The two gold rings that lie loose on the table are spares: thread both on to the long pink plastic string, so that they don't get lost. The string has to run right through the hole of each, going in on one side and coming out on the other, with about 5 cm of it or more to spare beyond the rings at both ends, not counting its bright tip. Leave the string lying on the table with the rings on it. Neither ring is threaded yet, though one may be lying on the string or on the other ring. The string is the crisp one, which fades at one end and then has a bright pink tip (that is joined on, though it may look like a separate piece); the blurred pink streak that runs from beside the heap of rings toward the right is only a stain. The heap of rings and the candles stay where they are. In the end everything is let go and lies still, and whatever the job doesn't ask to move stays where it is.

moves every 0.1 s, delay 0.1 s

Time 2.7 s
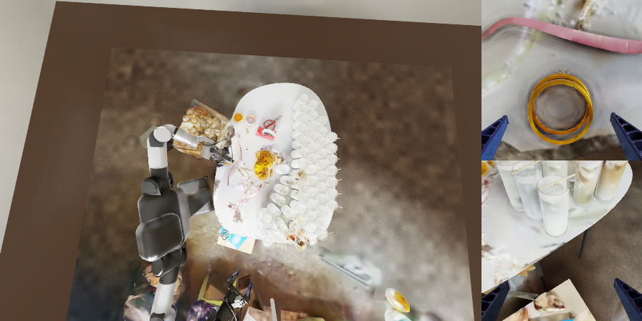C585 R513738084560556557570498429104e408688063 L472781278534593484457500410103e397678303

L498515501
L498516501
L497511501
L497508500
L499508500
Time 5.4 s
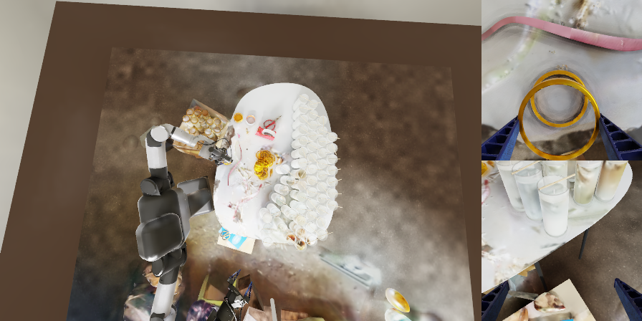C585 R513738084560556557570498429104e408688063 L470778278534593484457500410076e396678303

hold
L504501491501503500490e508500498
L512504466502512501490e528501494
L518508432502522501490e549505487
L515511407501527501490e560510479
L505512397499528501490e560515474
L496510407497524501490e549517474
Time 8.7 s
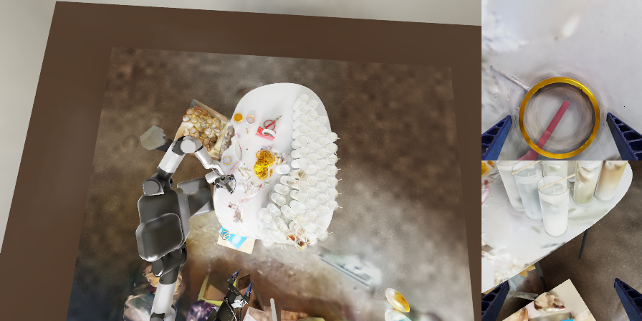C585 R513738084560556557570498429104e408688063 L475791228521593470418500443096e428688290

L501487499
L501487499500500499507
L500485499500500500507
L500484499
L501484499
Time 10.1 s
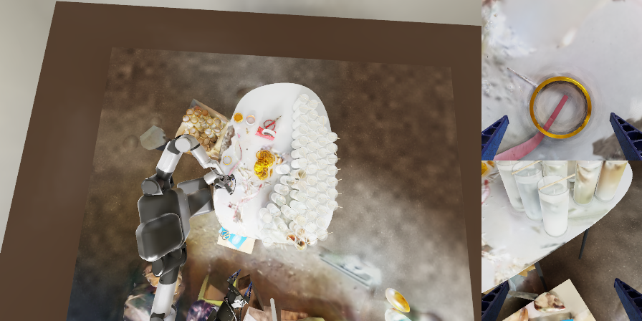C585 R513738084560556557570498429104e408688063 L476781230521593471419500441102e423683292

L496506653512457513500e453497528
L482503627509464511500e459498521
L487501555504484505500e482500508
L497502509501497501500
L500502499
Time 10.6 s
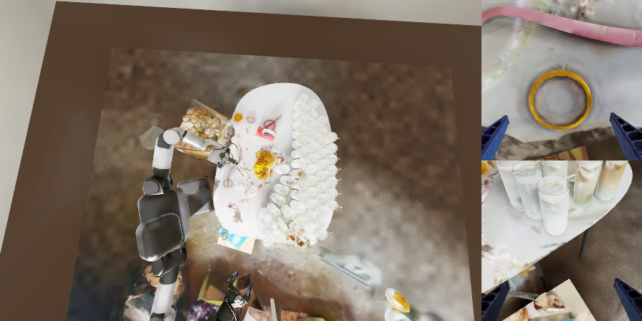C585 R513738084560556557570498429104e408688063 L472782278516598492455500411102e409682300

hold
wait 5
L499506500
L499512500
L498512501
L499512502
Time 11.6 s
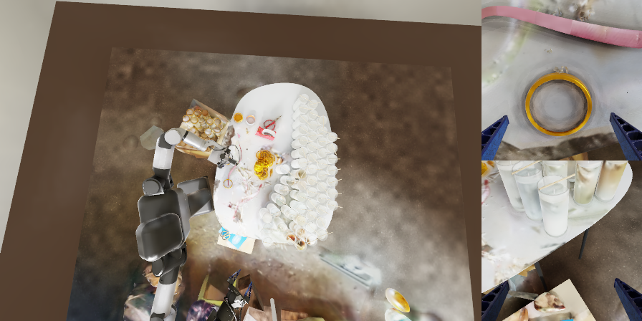C585 R513738084560556557570498429104e408688063 L472785277516598492455500411102e410683300

L500514502
L499515502
L499511502
L499508502
L499505502500499501461
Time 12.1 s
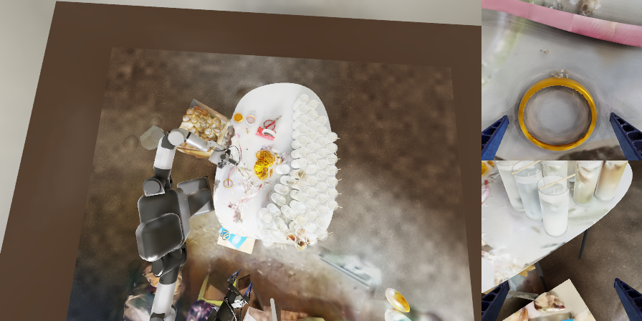C585 R513738084560556557570498429104e408688063 L472791277516598492455500411102e411685300

L499502502500499501461
L500501502500500500475
L499500501500500500489
L499500502500500500489
L499500502500500500489
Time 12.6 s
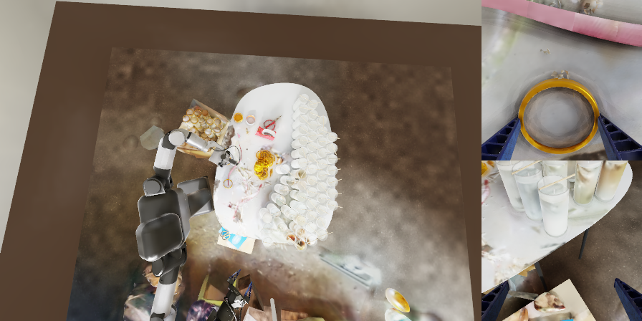C585 R513738084560556557570498429104e408688063 L472792277516598492455500411076e412686300

L500494501
L500488500
L501484500
L502484499
L502484499
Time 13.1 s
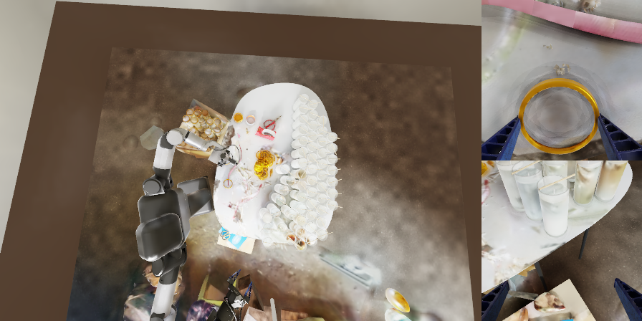C585 R513738084560556557570498429104e408688063 L471788278515599492456500410076e410684300

L502484499
L501484499
L501484499
L502490499
L502495499
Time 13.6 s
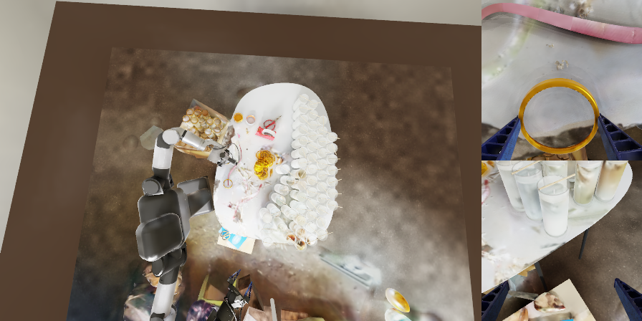C585 R513738084560556557570498429104e408688063 L471781278515599492456500410075e408682300

L501498499
L501498499
L501498499
L501498499
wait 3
L503500489500505500490e507501497
L510501461500520501490e524503490
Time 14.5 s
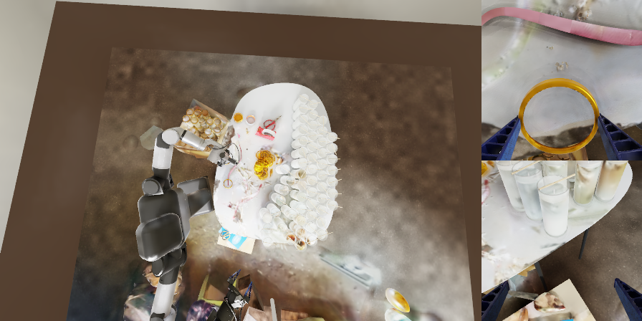C585 R513738084560556557570498429104e408688063 L472780277516598492454500411075e410681299

L515502427501538501490e543505479
L512501406500548500490e552507469
L502501402499550499490e549507464
L494501416499542499490e540507466
L493500447500527500490e525505476
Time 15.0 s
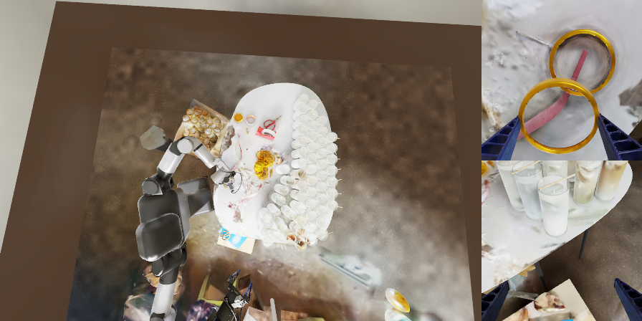C585 R513738084560556557570498429104e408688063 L476781241507599484409500458075e428684289

L497500479500511500490e510502489
L500500496
hold
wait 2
L500506501
L500511501
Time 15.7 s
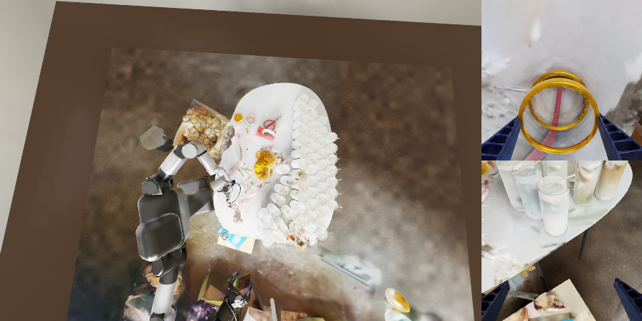C585 R513738084560556557570498429104e408688063 L475781227504598483402500481075e434685283

L499513501
L500511501
L500510501
L500507501
L500507501
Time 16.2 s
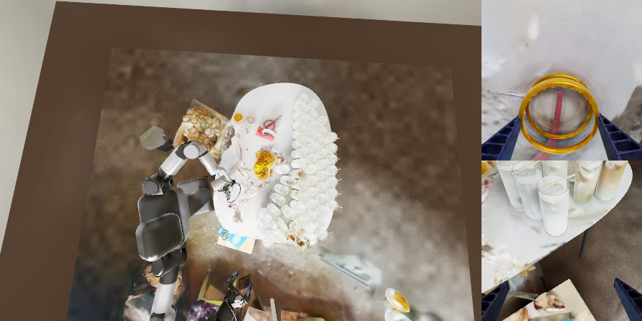C585 R513738084560556557570498429104e408688063 L475785227503598483402500481075e435687283

L501508500
L500508500
L500505501
L500503501500499500522
L500502501500499500522
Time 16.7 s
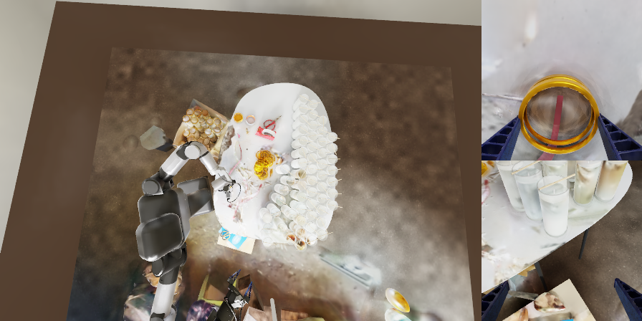C585 R513738084560556557570498429104e408688063 L475788227503598483402500481079e436689282

L499502501500500500514
hold
hold
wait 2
L500494500
L500488500
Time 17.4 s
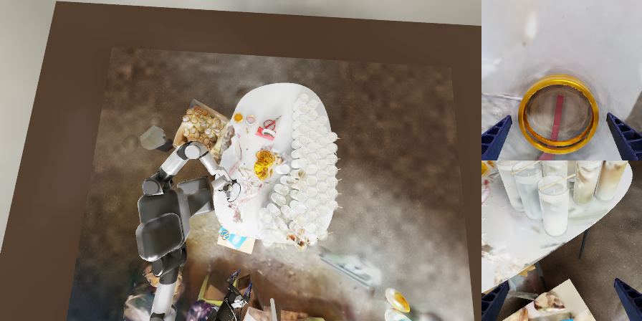C585 R513738084560556557570498429104e408688063 L475788228503598483402500481096e436689282

L501484499
L501486498
L501492498500500500460
L501496499500500500460
L501498499500500500460
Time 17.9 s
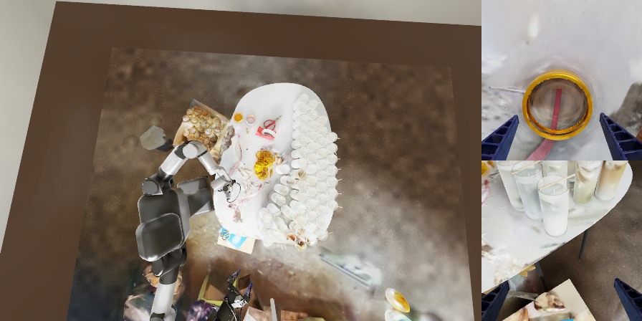C585 R513738084560556557570498429104e408688063 L474784228503598483402500481073e435686283

L502498499500500500460
L502498499500500500470
L501498498500500499486
L501499499
hold
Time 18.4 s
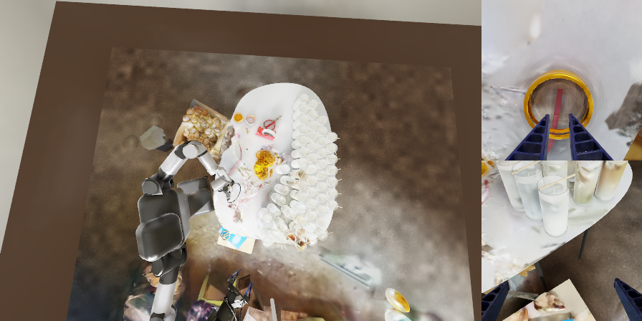C585 R513738084560556557570498429104e408688063 L475783228503598483402500480021e435686283

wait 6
L500506500
L500512500
L498517501
L498517501
L498511500
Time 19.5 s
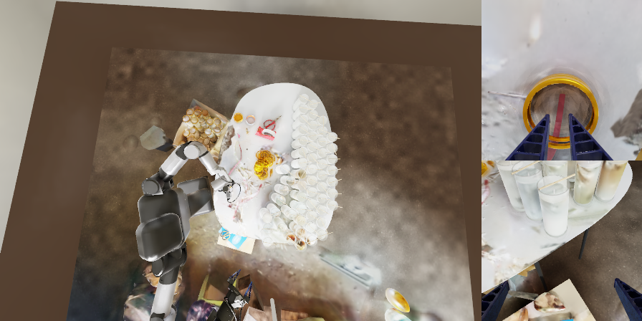C585 R513738084560556557570498429104e408688063 L475787227504598483402501481021e436688282

L499510500
L500512501
L498512501
L498510501
L498506501
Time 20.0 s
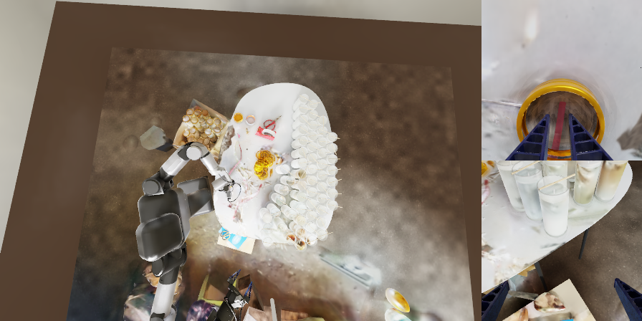C585 R513738084560556557570498429104e408688063 L475792227504598483402501480021e437691282

L498503501
L498503501500500501495
L498503501500500501495
L498503501500500501492
L498503501500500501492
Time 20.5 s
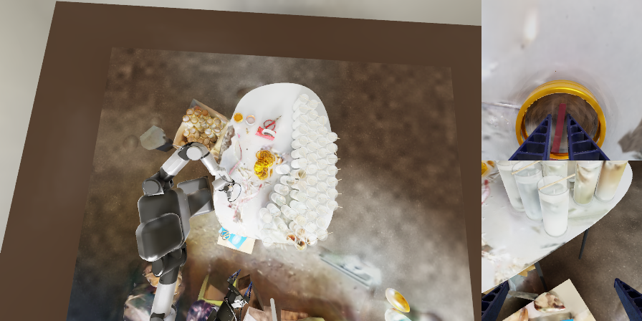C585 R513738084560556557570498429104e408688063 L475792227504598483402501480016e437691281

L499503501501500501494
L499502502501500500495
L499502502500500500495
L500500500500500500495
L500500500
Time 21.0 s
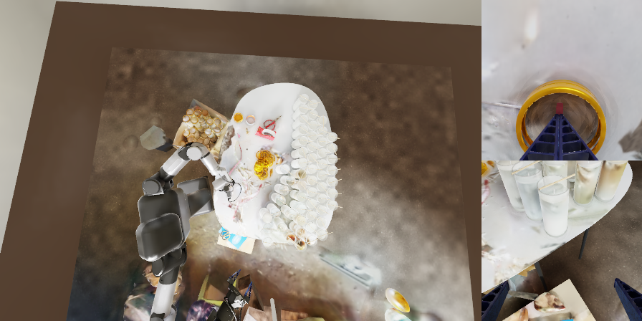C585 R513738084560556557570498429104e408688063 L476792227504598483402501480002e436691282

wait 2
L500500500500500500506
hold
L500497500493500499500
L500493500486500498500
L499490500483499498500
L499488497482500498500
L500487496483499498500
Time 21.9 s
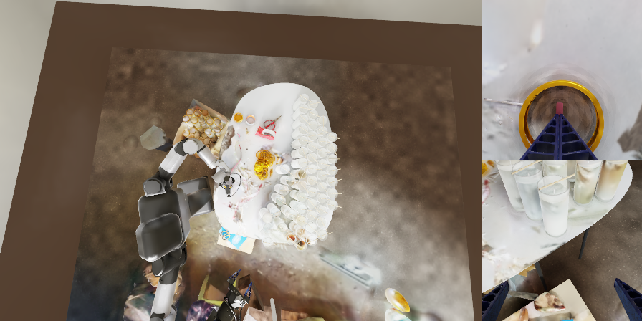C585 R513738084560556557570498429104e408688063 L476789227506593463402499481002e429693290

L501487496484499498500
L501490497488499498500
L502491497490498499500
L502488494490499499500
L503487494489499498500
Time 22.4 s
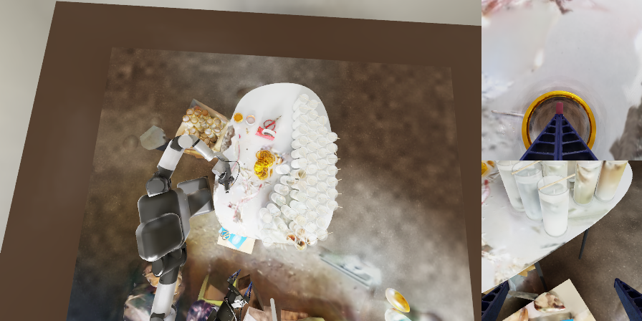C585 R513738084560556557570498429104e408688063 L475783224509581442402497481002e420697297

L502490496492500498500e490512506
L501497500e494509503
hold
hold
hold
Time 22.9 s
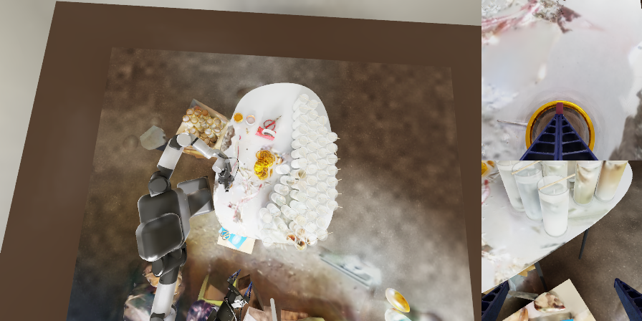C585 R513738084560556557570498429104e408688063 L476780222511575435402498481002e418700298

L506487485498499499500e506497497
L512460451493499499500e518490489
L511438424489501498500e527483481
L504447436491502498500e522483483
L499476471497502499500e510491492
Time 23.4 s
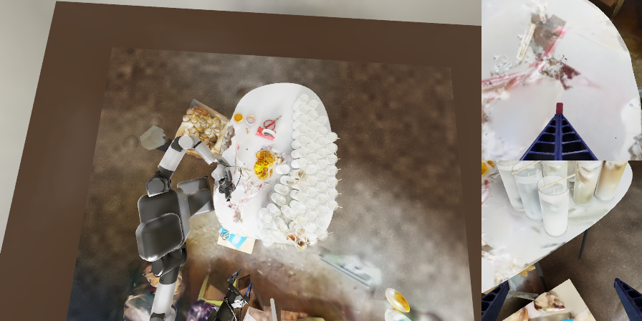C585 R513738084560556557570498429104e408688063 L480764202512568428402496480002e424696294

L498496494
hold
hold
hold
L502508496e504505497
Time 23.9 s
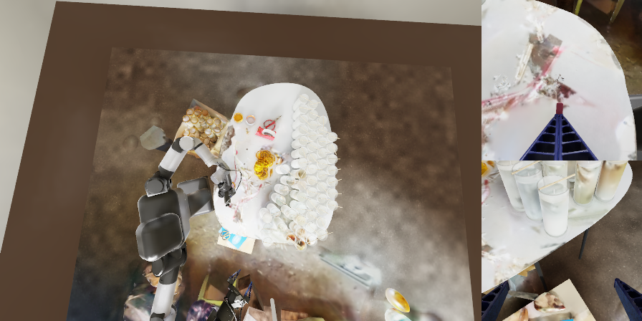C585 R513738084560556557570498429104e408688063 L480760198512567427402496481002e426694292

L506529486499500500500e514516489
L508554476e522528480
L504568471e525535473
L499563472e521533473
L496543481e512522481
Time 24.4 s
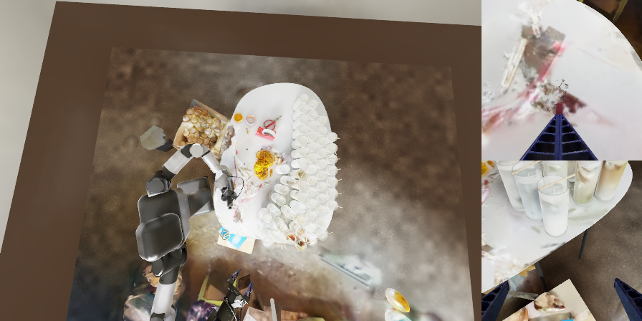C585 R513738084560556557570498429104e408688063 L483781187512566426402497481002e435705284

L498519494e504509492
L501505500
L501501501
hold
L500501501
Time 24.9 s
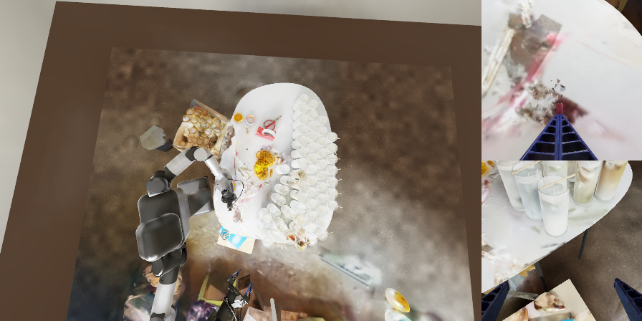C585 R513738084560556557570498429104e408688063 L482789183512566426402496481002e437710280

L500502501
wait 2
L500501501501500500520
L500501501501500500520
L500499500500501499512
hold
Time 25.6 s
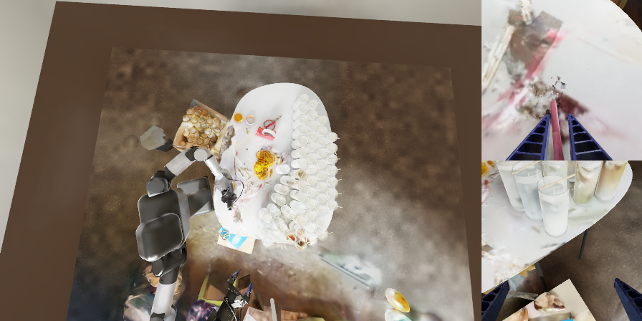C585 R513738084560556557570498429104e408688063 L482789184512567427402497481021e438709280

hold
hold
hold
L500493501
L500487502
L501484501
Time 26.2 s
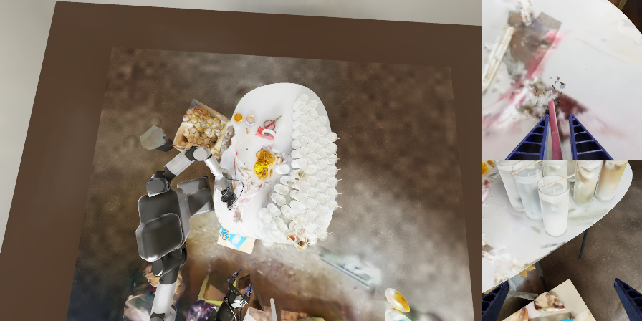C585 R513738084560556557570498429104e408688063 L482788184512567427402497481022e437709281

L500485501
L499491501
L499491501500500500521
L499488502500500500521
L500485502500500500511
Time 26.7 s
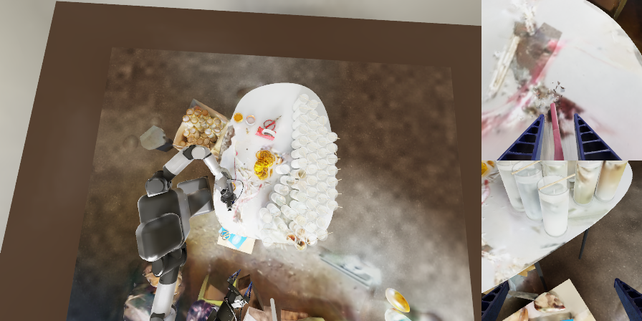C585 R513738084560556557570498429104e408688063 L482782185512567427402497481036e437705282

L499484501
L499484501
L499485502e496496505
L500489502e497498504
L500489501500500500519
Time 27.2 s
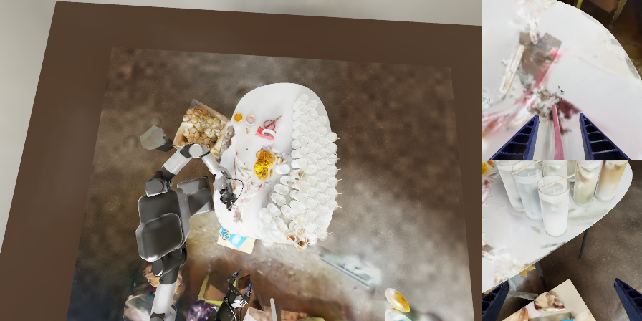C585 R513738084560556557570498429104e408688063 L482774186512567427402497481042e435700284

L498487502500500500519
L499484502500500499511
L499485502
L499491500
L500497499
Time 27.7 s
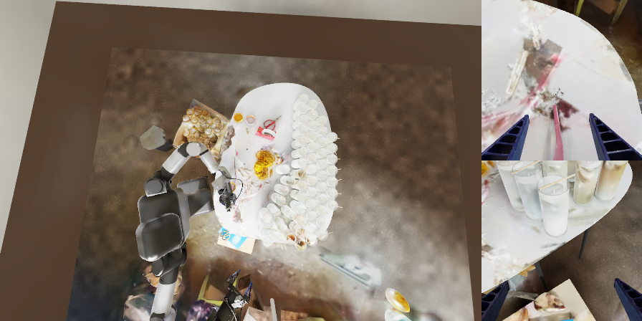C585 R513738084560556557570498429104e408688063 L481768187512567427402497481061e434697286

hold
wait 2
L500498506e496500504
L501495522500497500500e487497513
L501492543501493500500e473491525
L496489558503491501500e461486530
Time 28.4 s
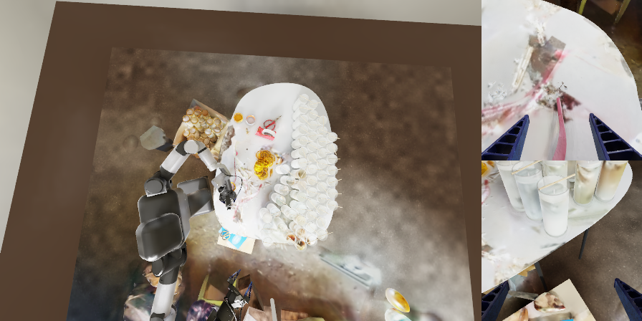C585 R513738084560556557570498429104e408688063 L482766194515567428403497478061e429695290

L491487566504490500500e452483531
L486486567504490500500e446481528
L480487562504491501500e446481521
L479488553504492500500e450482515
L481491540504493500500e460485508
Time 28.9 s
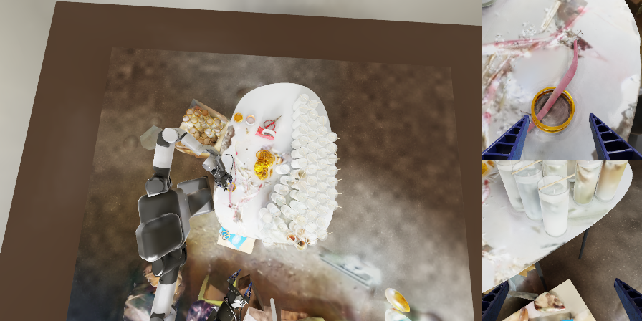C585 R513738084560556557570498429104e408688063 L475759227527572436408499460061e405686303

L487496523503496501500e476491504
L494499508e491497501
L498500501
hold
hold
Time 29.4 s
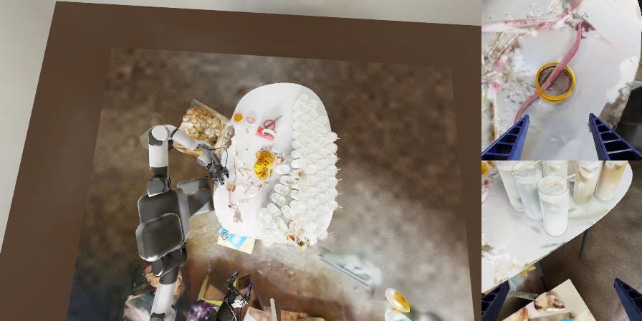C585 R513738084560556557570498429104e408688063 L471757236529575440410500456061e395683304

hold
hold
hold
hold
hold
